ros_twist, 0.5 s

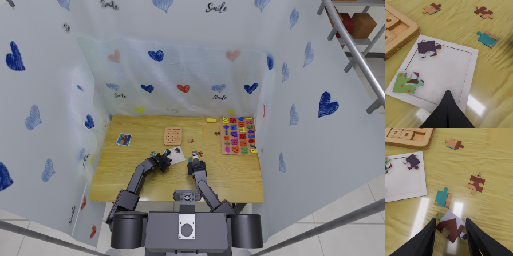R 439 -30 49, 68 14 -72, 20 -98 0, 39. L 473 119 15, 48 -58 -66, -77 -64 0, 0. Camera -145 -12 1288, 56 0 -83, 1 -100 1

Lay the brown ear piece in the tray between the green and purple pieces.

right_twist: {linear: {x: 0.050, y: 0.073, z: 0.026}, angular: {x: 0.00, y: 0.00, z: 0.61}}
right_gripper: {position: 0.035}
left_twist: {linear: {x: 0.000, y: 0.000, z: 0.000}, angular: {x: 0.00, y: 0.00, z: 0.00}}
left_gripper: {position: 0.000}
